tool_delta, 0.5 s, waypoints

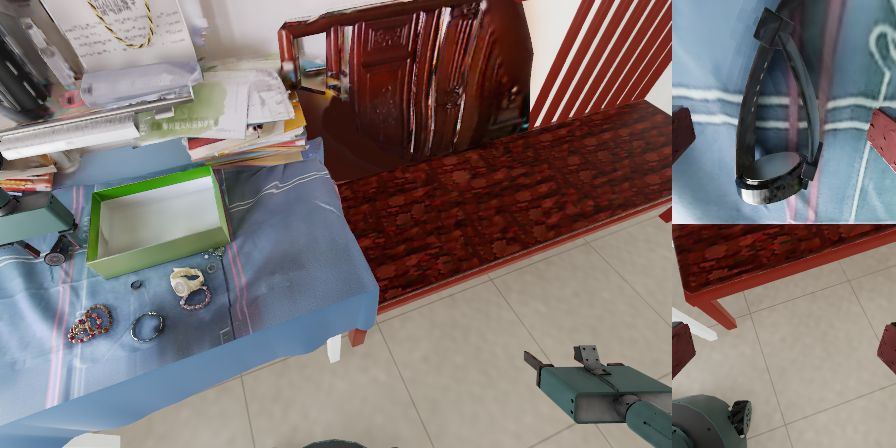R 408 623 143, -3 77 63, 100 2 2, 86. L -636 627 383, -1 100 0, 95 1 32, 81. Base. Camera 653, 0 81 58, 100 0 0

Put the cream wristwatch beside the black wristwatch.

R500500500500500500500 L500503453500500501499 B500500500
